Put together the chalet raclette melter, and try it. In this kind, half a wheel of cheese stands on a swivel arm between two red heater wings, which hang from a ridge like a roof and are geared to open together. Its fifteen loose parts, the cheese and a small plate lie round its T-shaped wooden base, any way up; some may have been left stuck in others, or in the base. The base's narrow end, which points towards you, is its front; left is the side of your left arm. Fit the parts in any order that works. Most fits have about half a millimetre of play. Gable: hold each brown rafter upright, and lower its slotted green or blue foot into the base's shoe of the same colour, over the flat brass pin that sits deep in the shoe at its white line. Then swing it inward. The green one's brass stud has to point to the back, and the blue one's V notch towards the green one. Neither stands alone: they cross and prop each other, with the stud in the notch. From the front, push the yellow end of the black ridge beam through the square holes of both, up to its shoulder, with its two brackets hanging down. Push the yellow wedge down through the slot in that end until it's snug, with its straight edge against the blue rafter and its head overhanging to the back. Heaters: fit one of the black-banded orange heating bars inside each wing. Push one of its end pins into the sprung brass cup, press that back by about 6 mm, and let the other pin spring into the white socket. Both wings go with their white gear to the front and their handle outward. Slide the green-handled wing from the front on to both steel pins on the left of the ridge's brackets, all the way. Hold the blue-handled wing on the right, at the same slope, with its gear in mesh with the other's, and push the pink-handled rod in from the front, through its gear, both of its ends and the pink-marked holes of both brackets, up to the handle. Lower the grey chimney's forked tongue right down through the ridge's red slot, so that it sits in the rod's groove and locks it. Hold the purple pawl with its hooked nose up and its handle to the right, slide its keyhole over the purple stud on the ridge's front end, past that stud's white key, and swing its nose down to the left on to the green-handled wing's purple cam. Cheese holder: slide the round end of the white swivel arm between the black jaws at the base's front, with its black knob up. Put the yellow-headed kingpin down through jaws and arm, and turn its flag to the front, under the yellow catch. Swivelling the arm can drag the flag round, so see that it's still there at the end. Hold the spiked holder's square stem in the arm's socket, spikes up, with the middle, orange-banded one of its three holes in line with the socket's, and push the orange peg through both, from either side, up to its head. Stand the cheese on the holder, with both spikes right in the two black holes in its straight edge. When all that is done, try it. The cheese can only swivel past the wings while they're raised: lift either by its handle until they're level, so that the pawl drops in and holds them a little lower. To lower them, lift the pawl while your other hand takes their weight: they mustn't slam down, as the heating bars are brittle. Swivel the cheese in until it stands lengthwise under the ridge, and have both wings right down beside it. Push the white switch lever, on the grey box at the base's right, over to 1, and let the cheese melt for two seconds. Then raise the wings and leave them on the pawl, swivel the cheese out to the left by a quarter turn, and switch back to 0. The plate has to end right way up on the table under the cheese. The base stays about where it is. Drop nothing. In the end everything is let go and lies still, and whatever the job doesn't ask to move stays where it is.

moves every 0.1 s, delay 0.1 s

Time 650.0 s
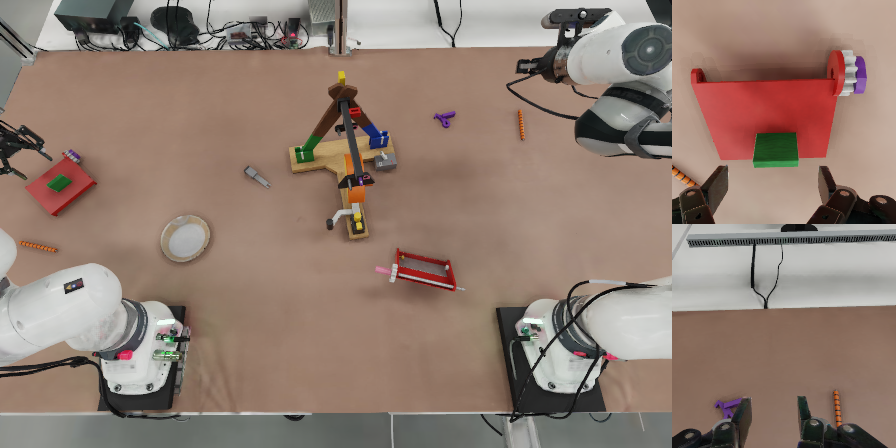C570 R615664415505576565600495498038e633565275 L280712372531591474566499575075e335592317

R528520521492506496500
R533523521490507495500
R526519518492505496500
R526522517491505496500
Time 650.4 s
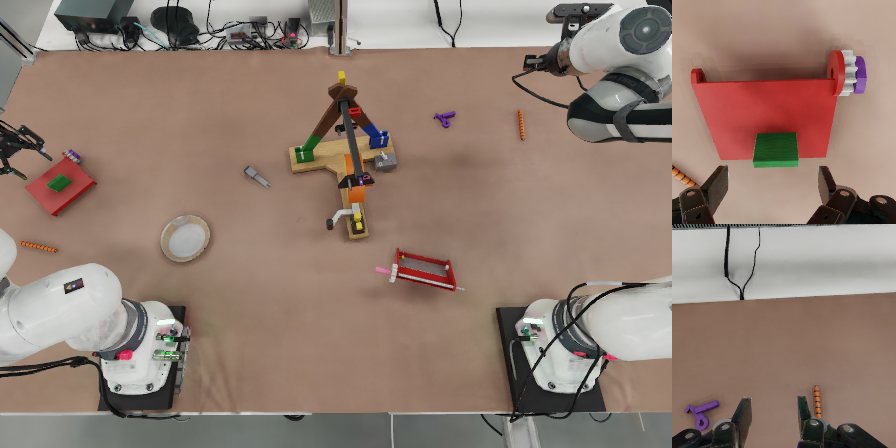C570 R624669420512580559599491492038e632566282 L280712372531591474566499575075e335592317

R528525515489505497500
R532528514487506496500
R526523513490505497500
R526526512489505498500
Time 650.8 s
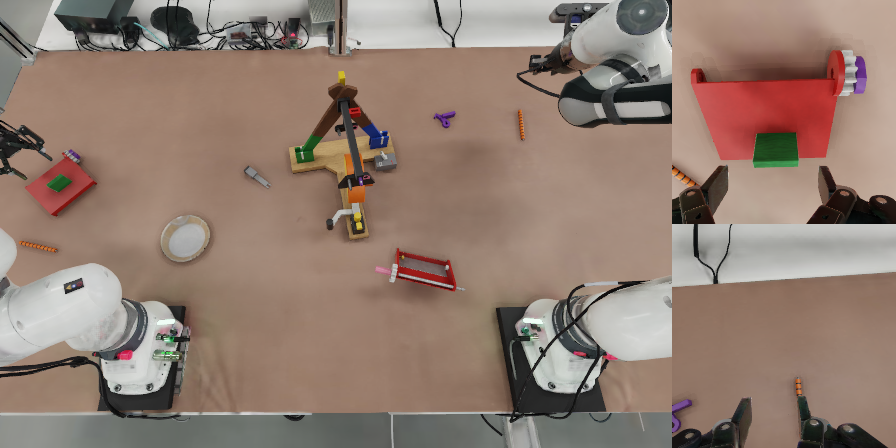C570 R633676424517585549598488487038e630568290 L280712372531591474566499575075e335592317

R527530509488504499500
R531534508485504499500
R525528507488503499500
R521531506487503500500
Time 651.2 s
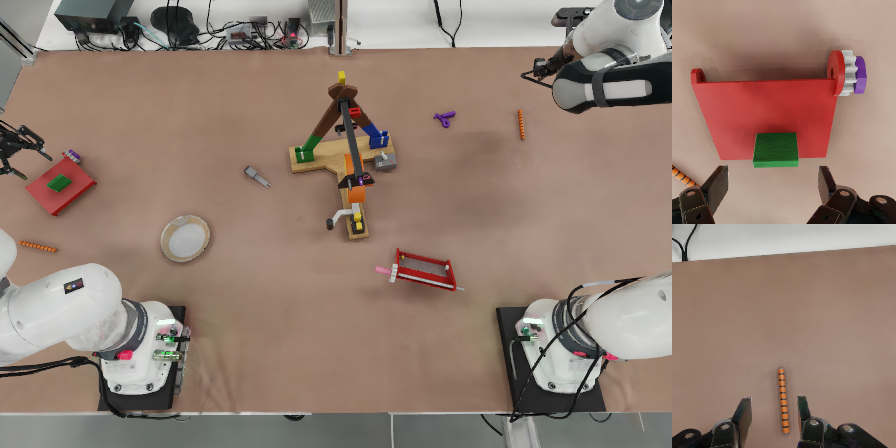C570 R641685425520590538598485484038e629571298 L280712372531591474566499575075e335592317

R519536504486503502500
R519541503484502503500
R514530504488501503500
R511533504487500505500
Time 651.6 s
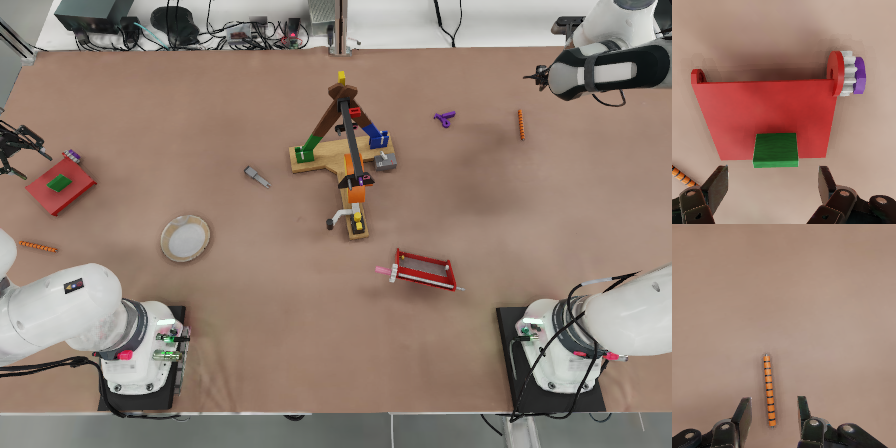C570 R647695425519595525597485483038e629575306 L280711372531591474566499575075e335592317

R506535501487500507500
R504536500486499508500
R503529501489499506500
R500525503491498506500
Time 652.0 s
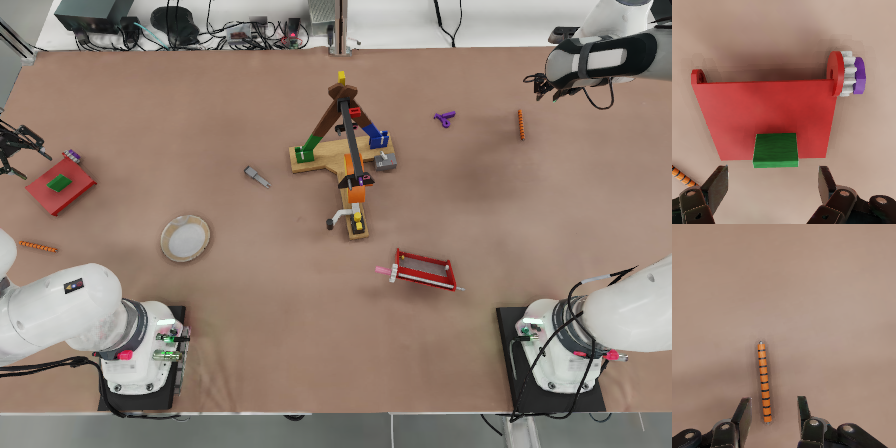C570 R650705425513598513598489484038e630581314 L280711372531591474566499575075e335592317

R496522503492498507500
R494519501493498507500
R494516501494498506500
R495513501495498506500
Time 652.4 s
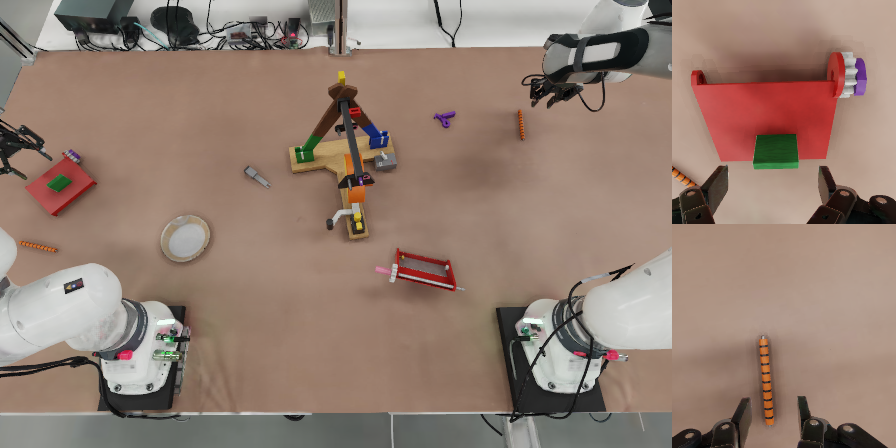C570 R650712426508600506599493487038e632585320 L280712372531591474566499575075e335592317

R495511500495498505500
R495510500496499505500
R495509500496499505500
R495509500496499505500
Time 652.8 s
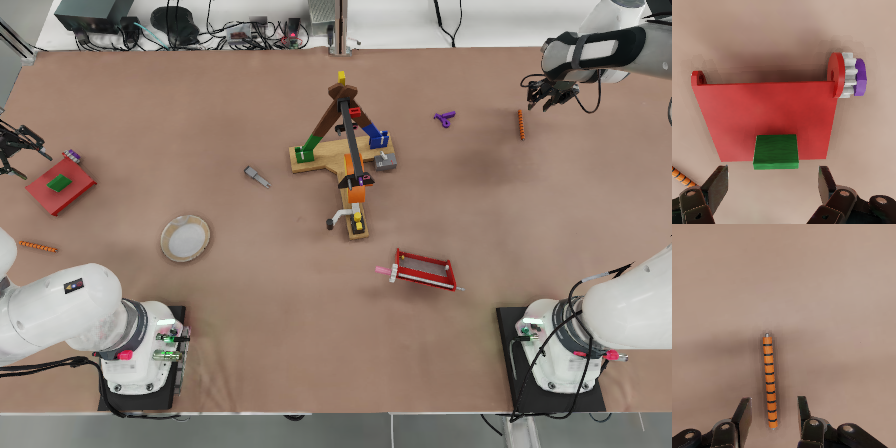C570 R649716426504600503599497488038e633588322 L280712372531591474566499575075e335592317

R496507500496499504500
R497504500497499503500
R497502500498499502500
R497501499498499502500
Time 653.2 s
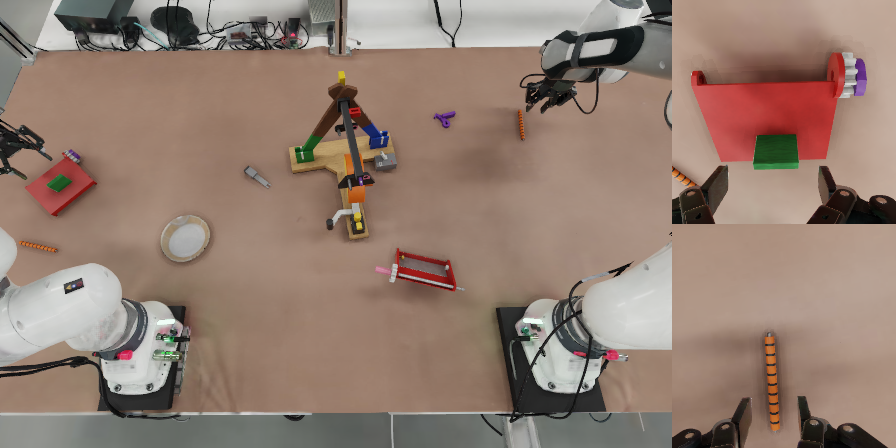C570 R649718426502600501599498488038e634589324 L280712372531591474566499575075e335592317

R497500498498499502500
R497500498498499502500
R497500498
R497500498
R497500499
R498500499
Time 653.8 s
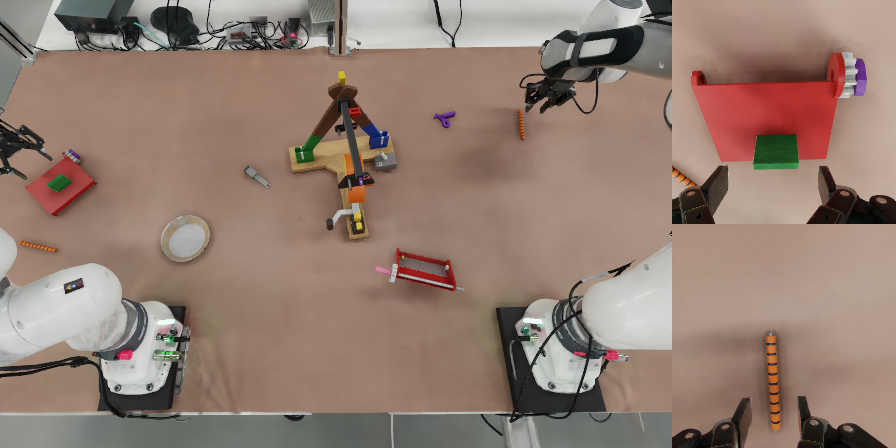C570 R649718426501600501599499489038e634590324 L280712372531591474566499575075e335592317

hold
hold
hold
hold
hold
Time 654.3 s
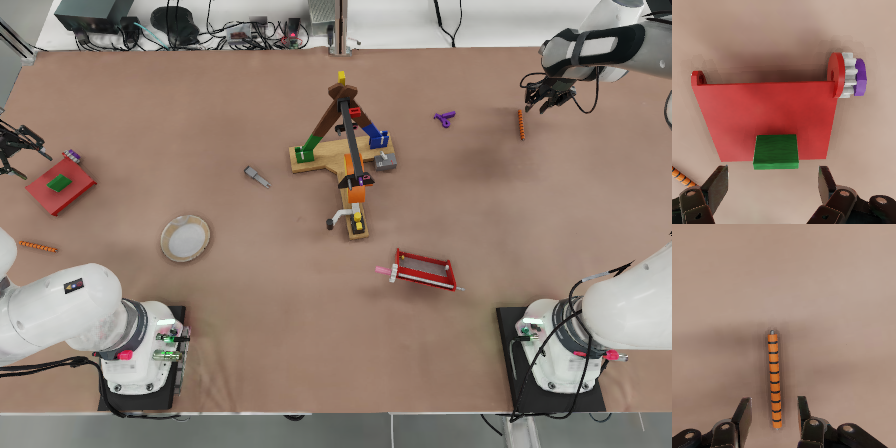C570 R648718426500600500599500489038e635590324 L280712372531591474566499575075e335592317

hold
hold
R499509500
R498518500
R497527500501500500500
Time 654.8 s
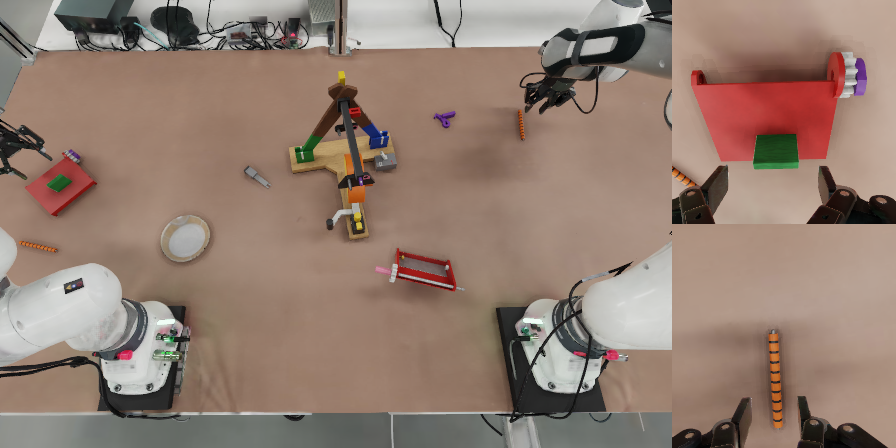C570 R648719425500600499599500489038e635590325 L280712372531591473566499575075e335592317

R498530502
R499528503
R500523503
R500517503
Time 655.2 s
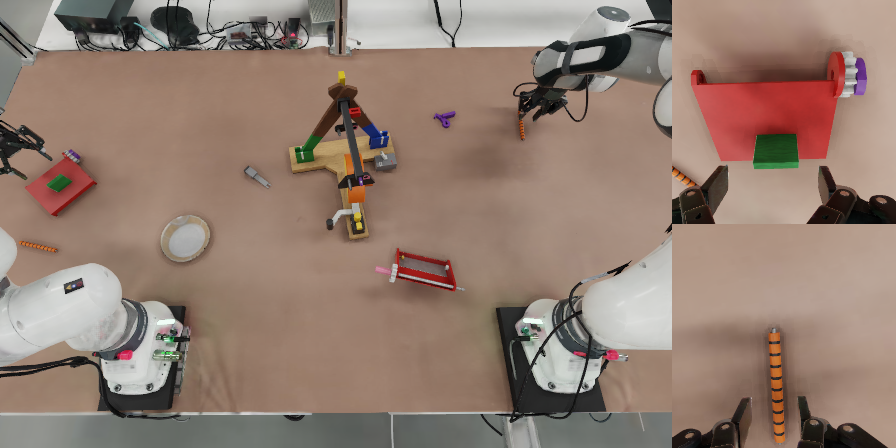C570 R647727425499600499599500489038e635594327 L280712372531591473566499575075e335592317

R500512504
R500509504
R500507504
R500507504502500500484
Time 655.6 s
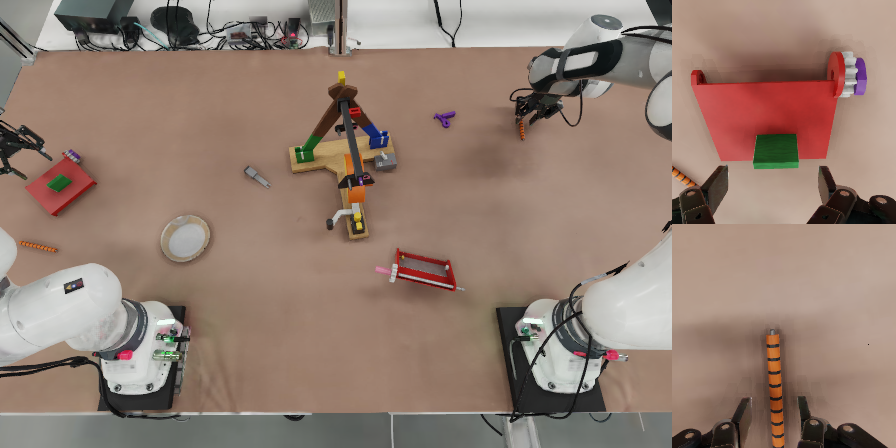C570 R647731425499600499599500489038e635596329 L280712372531591473566499575075e335592317

R500508503502500500484
R501509503502500500484
R501507503
R501504503
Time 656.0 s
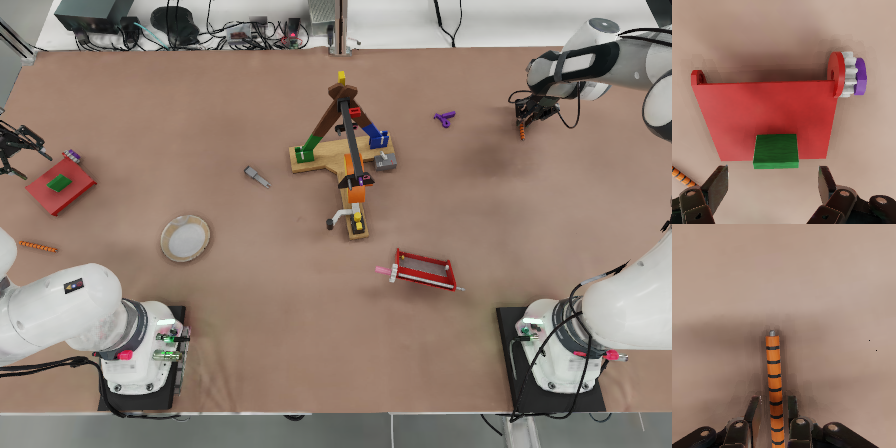C570 R647733425499600499599501489022e635597330 L280712372531591473566499575075e335592317

R500502503
R500500503
R500500503
R500500503
R500500503
R500500503
R500500502
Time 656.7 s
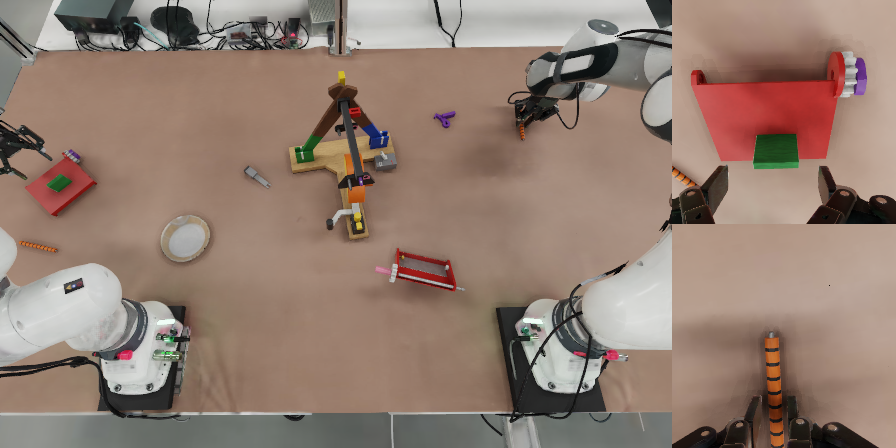C570 R647734425499600499599501489021e635598331 L280712372531591473566499575075e335592317

hold
hold
R500502499
R500503499
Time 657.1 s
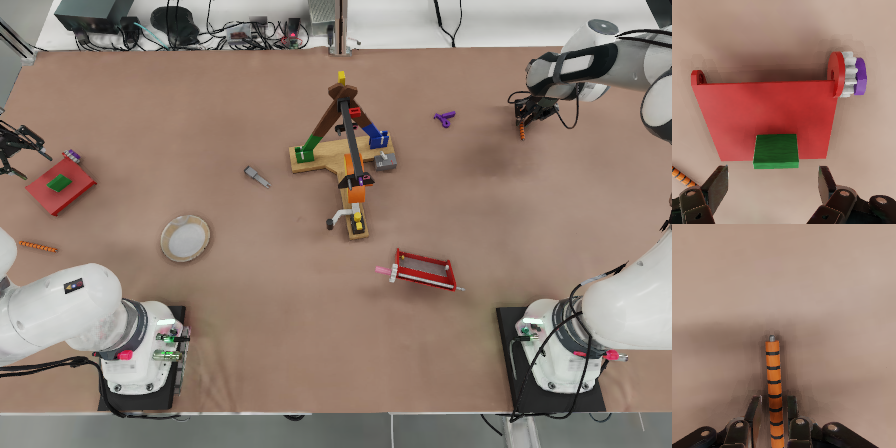C570 R647734426499600500599501489021e635598331 L280712372531591473566499575075e335592317

R500505499
R500505499
R500505499
R500505499
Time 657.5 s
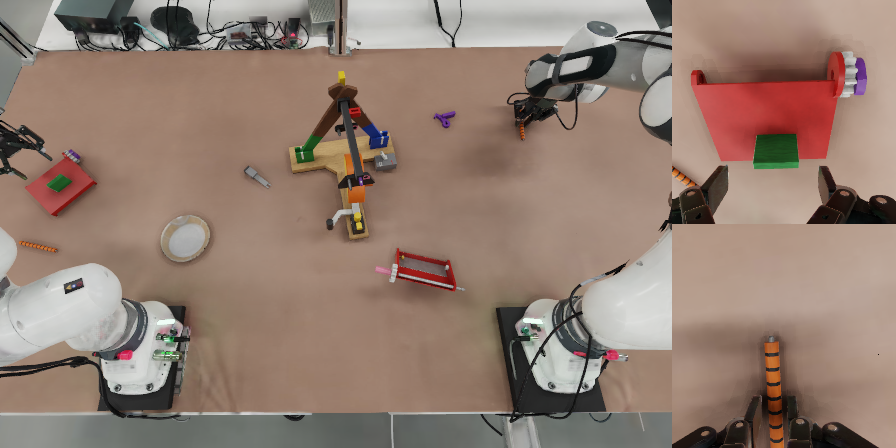C570 R647735426499600500599501489021e635598331 L280712372531591473566499575075e335592317

R500505499
R500506499
R500506499
R500506499
R500506499
R500500500
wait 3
L504511496
R500499499 L507522493
L507522493
L508528494
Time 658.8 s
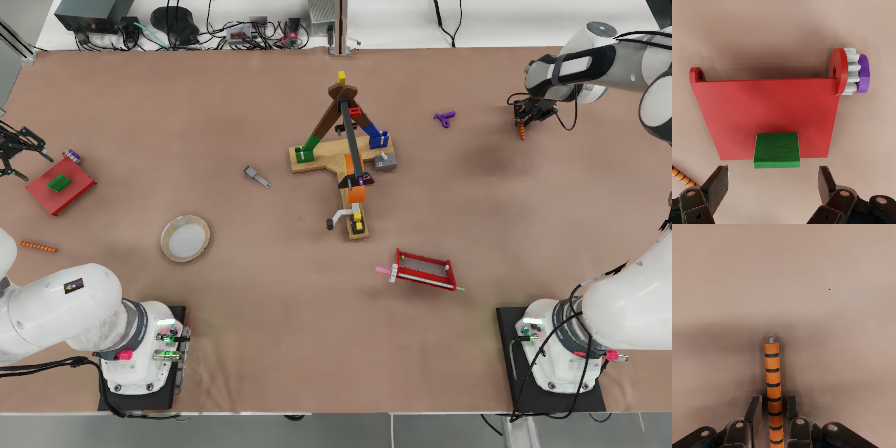C570 R647735426499600500599501489021e635598331 L281713370532591473566499575075e335592317

L507530496
L508531498501500502500
L508528500
L507525501
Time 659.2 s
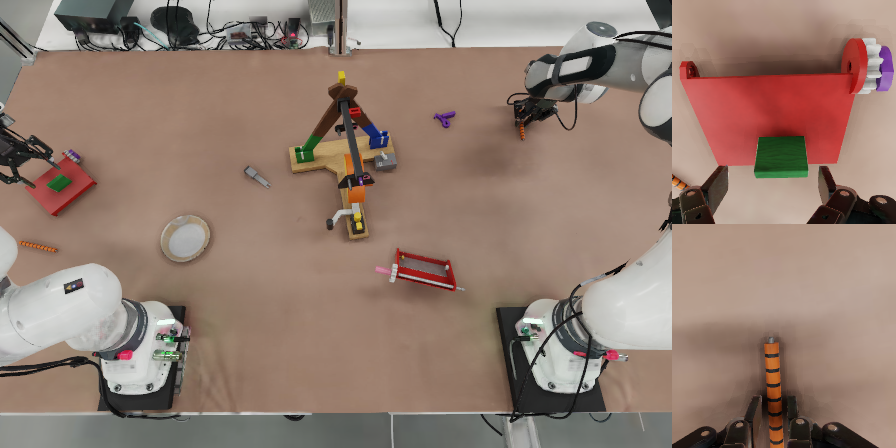C570 R647735426499600500599501489021e635598331 L282719368532591472566500575075e335593318

L506521502
L505519502
L505517502502499501500
L505517502503499501500
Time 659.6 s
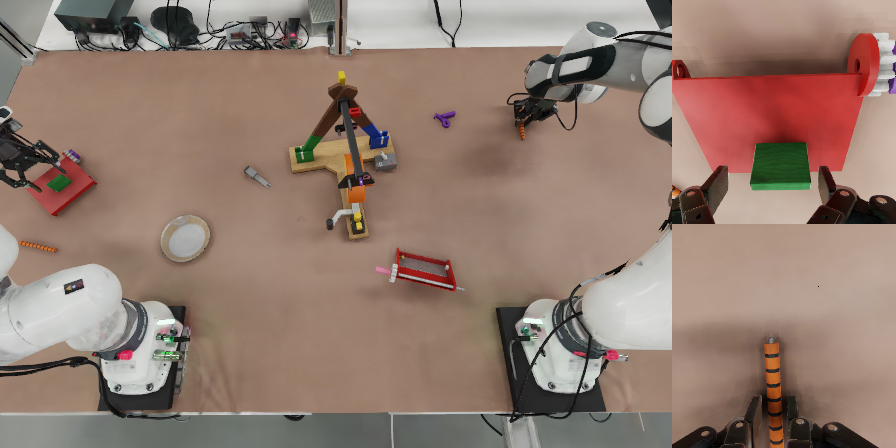C570 R647735426499600500599501489021e635598331 L283722367531590471567501574075e335594319

L506518503503499501500
L506518503503499501500
L506516504
L505514504
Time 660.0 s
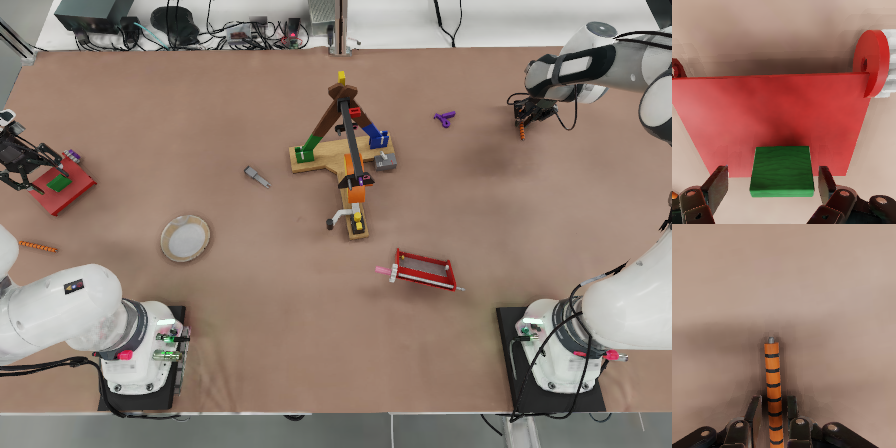C570 R647735426499600500599501489021e635598331 L284725366531591471567501574075e335594319

L504512505
L504511505
L504511506
L504510506
L504510506
L504510506
L504510506
L504510506
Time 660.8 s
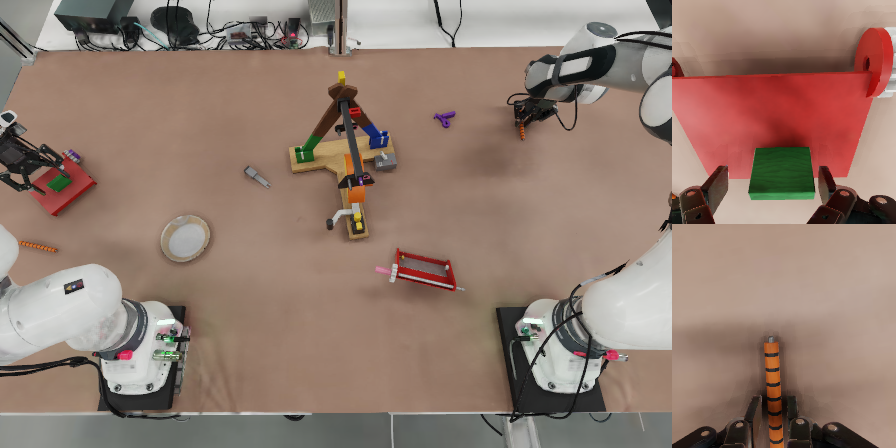C570 R647735426499600501599501489021e635598331 L284725366530591471567501574075e335594319

L503509504
L502507502
L501504501
hold
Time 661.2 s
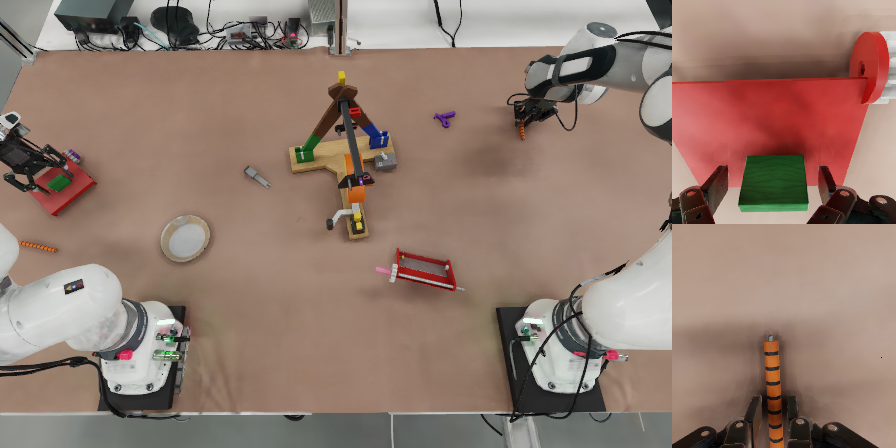C570 R647735426499600500599501489021e635598331 L285728367530591473566500575075e335594320

hold
hold
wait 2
R500499500500500500478 L500500500500500500460
R500499500500500500478 L500500499500500500460
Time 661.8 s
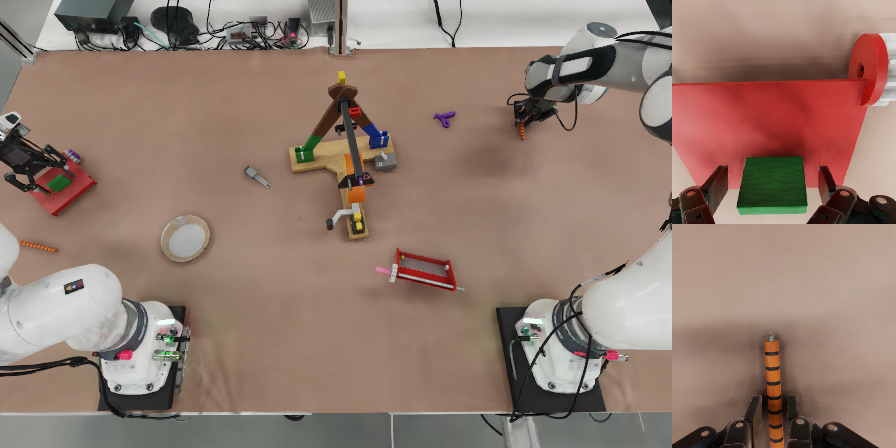C570 R647735426499600500599501489021e635598331 L285728367530592473566500575074e335594320

R500500500500500500479 L500500499500500500460
R500500500500500500489 L500500499500500500460
R500500500500500500489 L500500500500500500460
R500500500500500500489 L500500500500500500460
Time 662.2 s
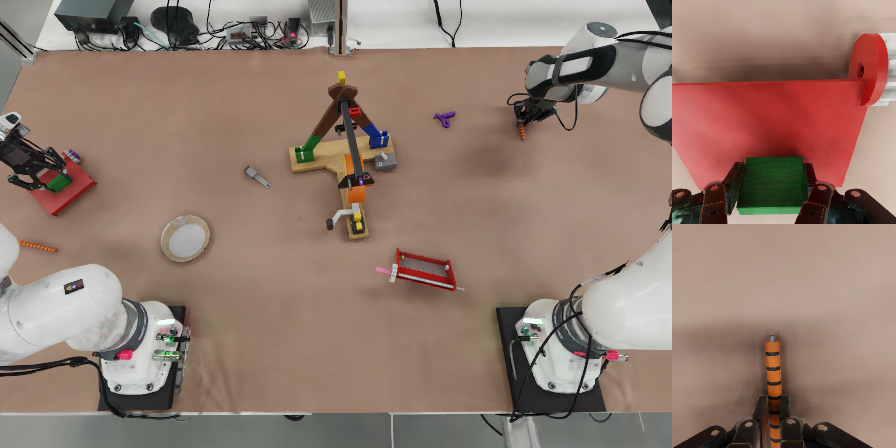C570 R647735426499600501599501489010e635598331 L285728367530592474566500575051e335594320

L500500500500500500460
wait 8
L500486499
L500473499
L506459498500502499490
L513447496501504497490
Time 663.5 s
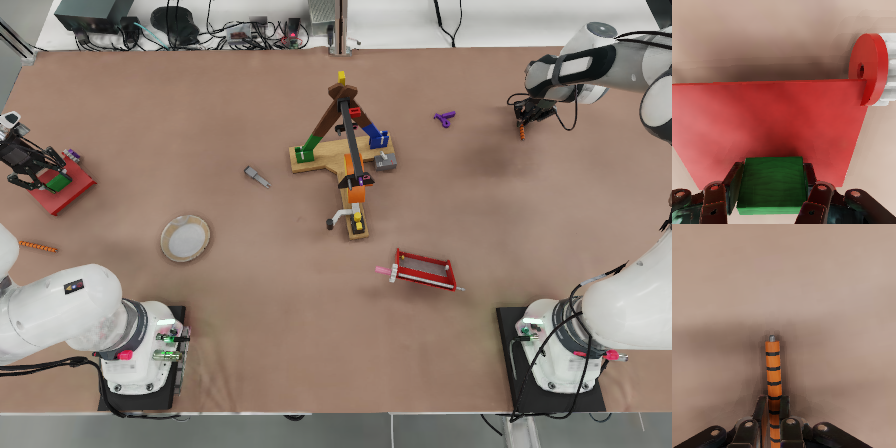C570 R647735426499600501599501489010e635598331 L285727368530592474566500575051e335594319

L516446493500505496490
L527453488501509495490
L536461483502513493490
L541469481502514492490
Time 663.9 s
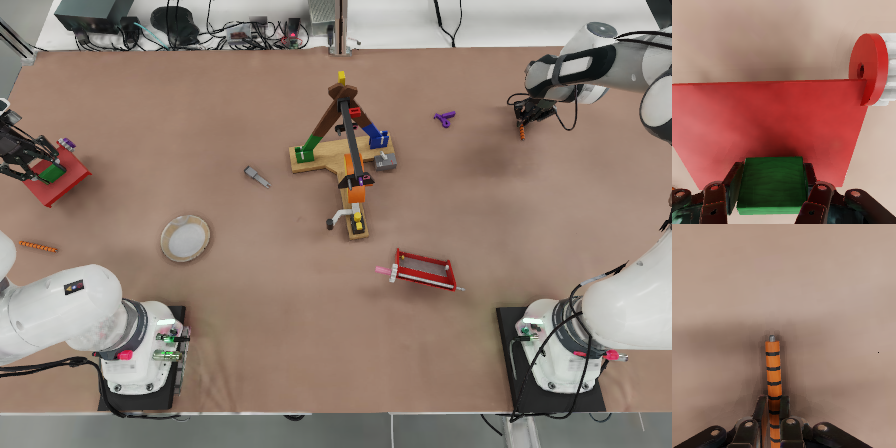C570 R647735426499600501599501489010e635598331 L289716369533591476570494571051e338588315

L547472483503515491490
L549473485503516491490
L546474488503515491490
L547473490504515491490
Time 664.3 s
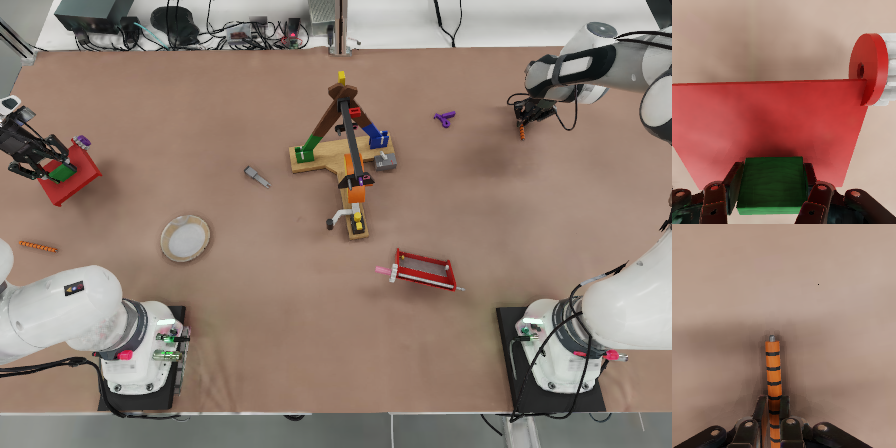C570 R647735426499600501599501489010e635598331 L302712367537589474579485559051e342583311

L548473491504515490490
L546474492504514490490
L548474492505514489490
L549474493505514489490
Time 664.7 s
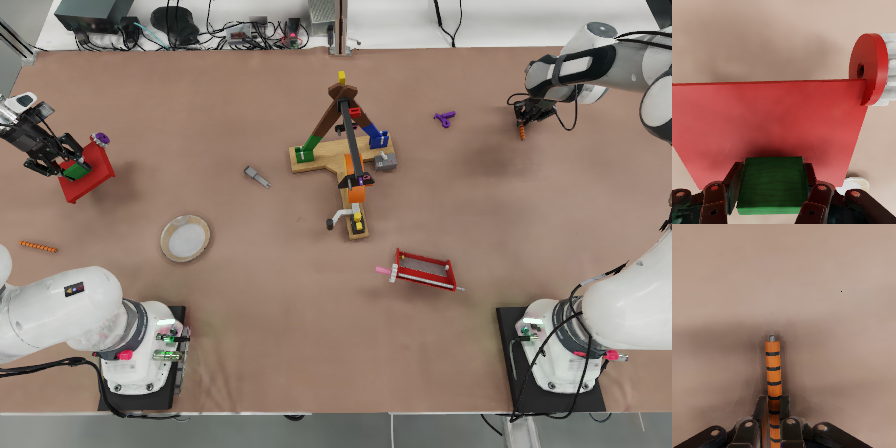C570 R647735426499600501599501489010e635598331 L315708366541587472585475546051e346579307

L547474492505513490490
R500491500 L548473492505513490490
R500481500 L549473492505514489490
R500474500 L547473492505513489490
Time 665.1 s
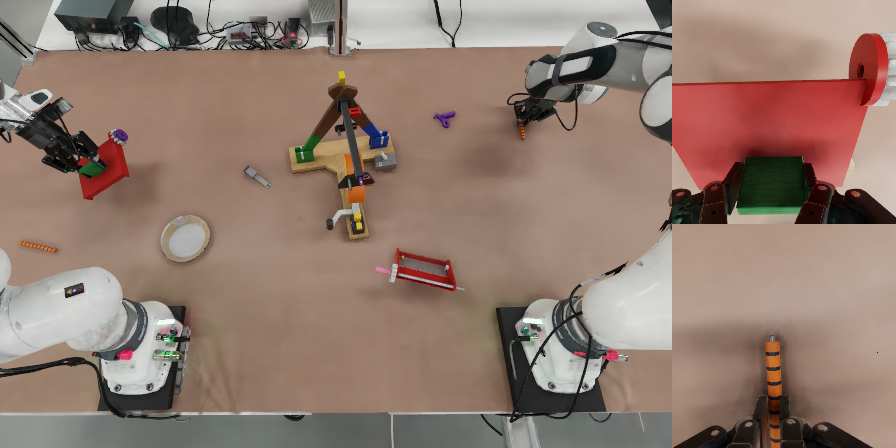C570 R647735426499600501599501489010e635597330 L329705366545584470588464531051e349577305

R498465495500499499490 L548474491505513489490
R497460489499498499490 L548474491505513489490
R496460485499497499490 L547474490505513489490
R493462475499494498490 L546474490505513490490
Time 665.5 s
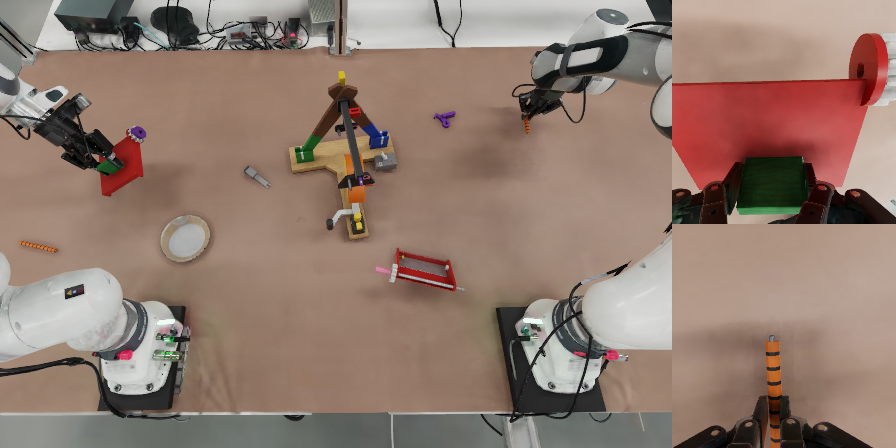C570 R646725425499600501600501490010e634593326 L343701366550580468586453517051e352574302

R491466468499492496490 L545474490505513490490
R490469461499490495490 L545474490506513490490
R493477467499492495490 L534476490504510492490
R491477467499491495490 L533476489504509492490
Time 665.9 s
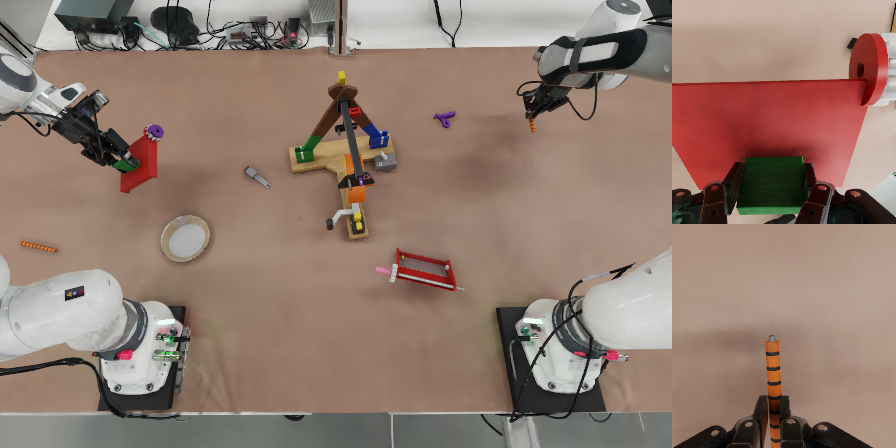C570 R643715418500600500600500497010e632584318 L356698365554577466583444502051e355573300

R490476467499489494490 L535476489504510491490
R488474466500488493490 L540475489505511490490
R490478473500490494490 L532477490503509492490
R488477472500490494490 L534477489504510492490
